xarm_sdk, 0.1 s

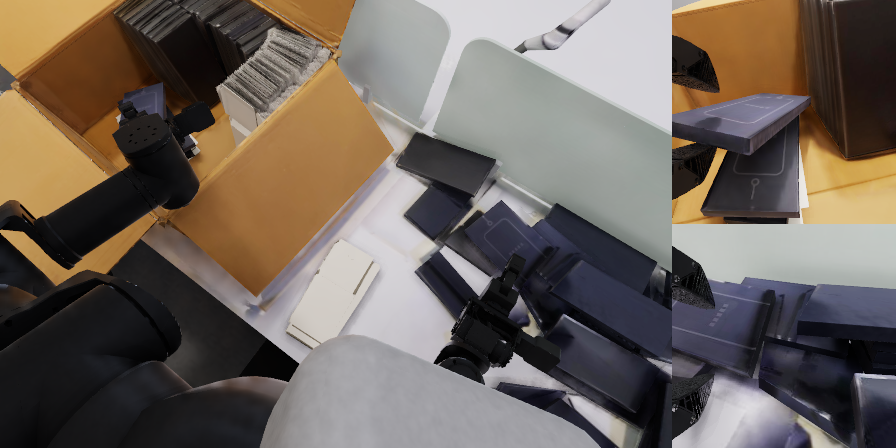R 514 -125 46, 82 -5 -58, -58 -9 -81, 65. L 280 722 137, 20 75 -62, -27 -57 -78, 48. Camera 132 63 900, 27 20 -94, 59 -81 0
right.set_servo_cartesian([514.4, -125.4, 46.0, -125.4, -6.0, -89.2])
right.set_gripper_position(601)
left.set_servo_cartesian([280.3, 722.5, 137.4, -128.8, 5.1, -19.2])
left.set_gripper_position(445)

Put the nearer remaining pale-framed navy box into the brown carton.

right.set_servo_cartesian([527.4, -126.1, 38.9, -125.4, -5.9, -89.3])
right.set_gripper_position(612)
left.set_servo_cartesian([274.0, 719.0, 110.0, -134.5, 1.5, -16.5])
left.set_gripper_position(574)
